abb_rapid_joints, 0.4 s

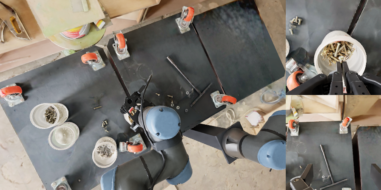R joints -72 -53 -112 -76 82 16, 370 -339 561, 50 2 -86, -1 -100 -3, 88. L joints -95 -90 -135 -46 90 -29, 362 114 181, -1 0 -100, 40 -92 0, 5. Camera 456 212 829, -3 -23 -97, -43 -87 22
T_ROB_R: MoveAbsJ [-72.3,-53.0,-111.6,-76.3,82.4,15.7], vmax, fine, tool0;
T_ROB_R: g_MoveTo 87.6;
T_ROB_L: MoveAbsJ [-95.2,-89.9,-134.7,-45.8,90.2,-29.3], vmax, fine, tool0;
T_ROB_L: g_MoveTo 4.5;

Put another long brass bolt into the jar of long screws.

T_ROB_L: MoveAbsJ [-95.2,-92.2,-136.1,-42.1,90.2,-29.3], vmax, fine, tool0;
T_ROB_L: g_MoveTo 0.0;
